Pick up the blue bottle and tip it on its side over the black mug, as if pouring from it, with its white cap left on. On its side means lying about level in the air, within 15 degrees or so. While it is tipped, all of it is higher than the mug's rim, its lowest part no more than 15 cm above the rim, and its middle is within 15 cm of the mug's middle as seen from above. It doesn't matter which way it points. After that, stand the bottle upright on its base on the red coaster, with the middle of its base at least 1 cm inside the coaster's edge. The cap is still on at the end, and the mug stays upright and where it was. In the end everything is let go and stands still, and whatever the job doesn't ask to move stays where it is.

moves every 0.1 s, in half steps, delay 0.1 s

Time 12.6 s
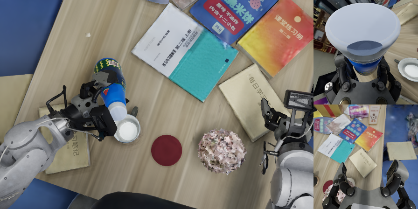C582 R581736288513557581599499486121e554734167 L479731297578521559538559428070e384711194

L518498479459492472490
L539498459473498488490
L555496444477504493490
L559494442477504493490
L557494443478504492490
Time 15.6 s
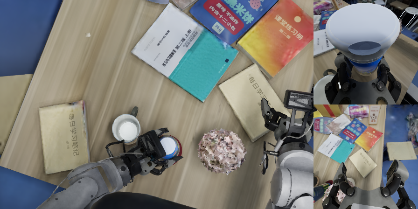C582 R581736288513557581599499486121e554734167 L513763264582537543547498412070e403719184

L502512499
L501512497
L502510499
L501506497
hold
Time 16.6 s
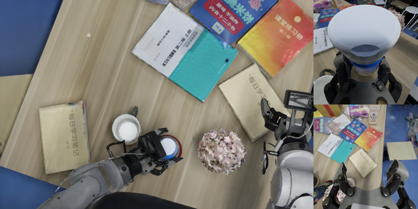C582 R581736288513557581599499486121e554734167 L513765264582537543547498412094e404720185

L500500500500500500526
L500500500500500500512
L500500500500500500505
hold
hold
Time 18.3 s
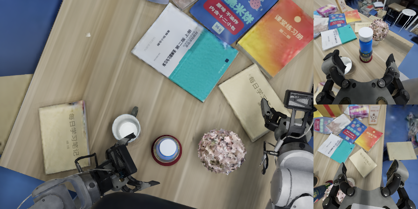C582 R581736288513557581599499486121e554734167 L497748255583537543547498412120e388703175

hold
hold
hold
hold
hold
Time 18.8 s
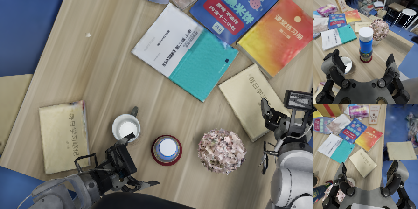C582 R581736288513557581599499486121e554734167 L496748255582537543547498412120e387703175

hold
hold
hold
hold
hold
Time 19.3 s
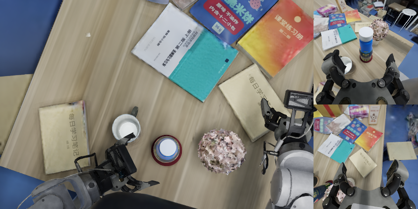C582 R581736288513557581599499486121e554734167 L496748255582537543547498412120e387703175

done
